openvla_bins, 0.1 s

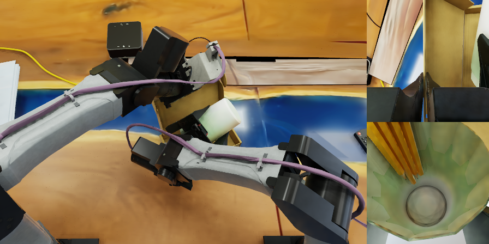R 79 2 665, 40 -50 77, -61 -77 -19, 82. L -9 -83 651, 47 -14 87, 39 92 -6, 2. Camera 729, 1 -46 -89

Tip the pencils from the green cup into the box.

136 125 130 127 126 129 227 128 128 128 128 128 128 0
